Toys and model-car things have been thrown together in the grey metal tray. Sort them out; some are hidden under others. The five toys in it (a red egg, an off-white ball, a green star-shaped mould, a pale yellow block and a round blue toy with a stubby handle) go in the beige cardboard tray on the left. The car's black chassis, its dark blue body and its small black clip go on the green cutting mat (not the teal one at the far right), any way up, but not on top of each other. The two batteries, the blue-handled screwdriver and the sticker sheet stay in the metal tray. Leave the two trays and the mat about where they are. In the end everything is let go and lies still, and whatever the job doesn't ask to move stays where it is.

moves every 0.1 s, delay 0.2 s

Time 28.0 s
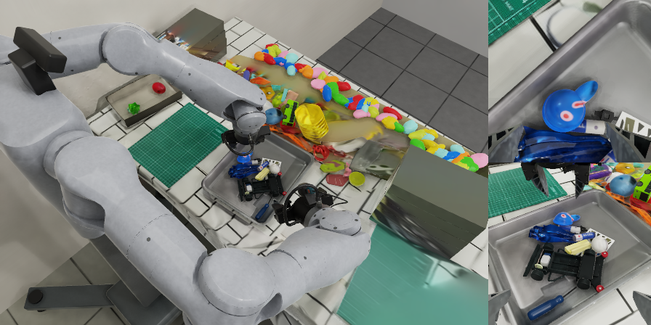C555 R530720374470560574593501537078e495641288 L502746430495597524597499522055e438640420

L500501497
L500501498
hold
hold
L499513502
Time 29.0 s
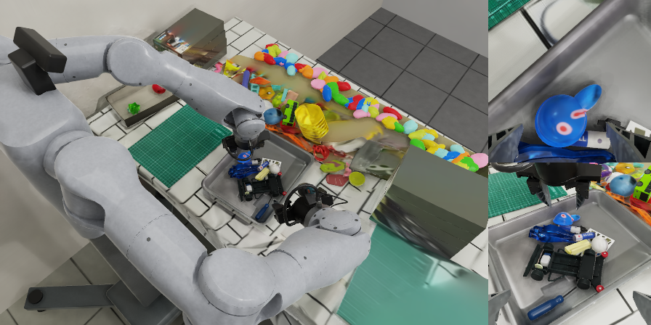C555 R530720374470560574593501537078e495641288 L502755431495597524598499522055e437649420

L499513503
L499512502
L499508500
L499504499
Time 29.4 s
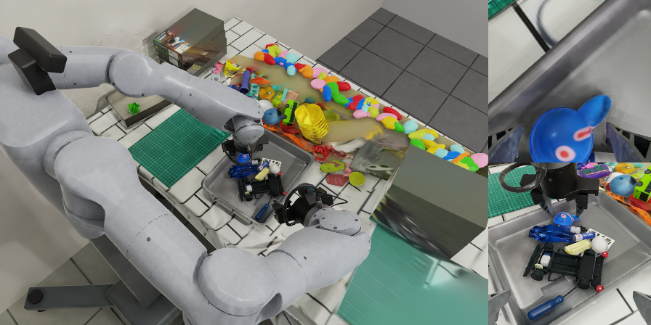C555 R530720374470560574593501537078e495641288 L501761433495597524598499522055e436657418

hold
hold
hold
L500500500500501500460
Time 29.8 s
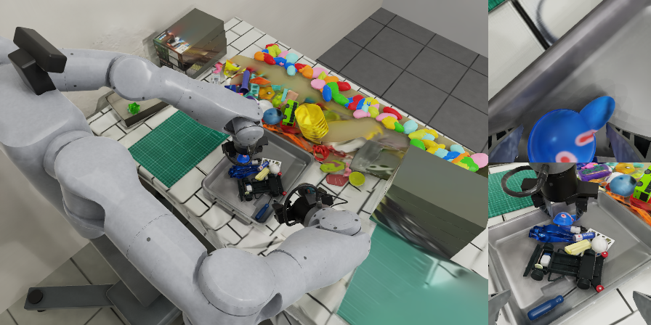C555 R530720374470560574593501537078e495641288 L501762433495597524597499523055e436660418

L500500500500501500460
L500500500500500500460
L500500501500500500460
L500500501500500500460
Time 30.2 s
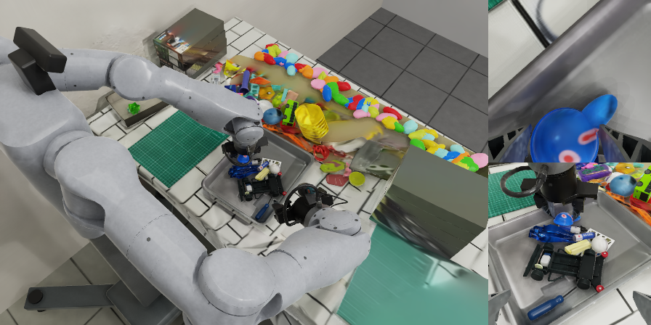C555 R530720374470560574593501537078e495641288 L501762433495597524598500522044e436659418

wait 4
L499488500
L499476500
L500458504500505501490
L497448506500510503490
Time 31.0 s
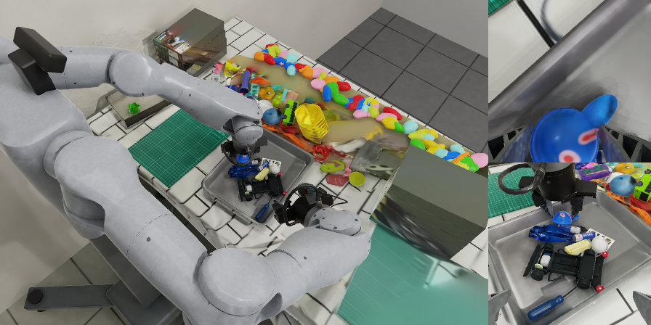C555 R530720374470560574593501537078e495641288 L500760432495597523598500522044e436655420

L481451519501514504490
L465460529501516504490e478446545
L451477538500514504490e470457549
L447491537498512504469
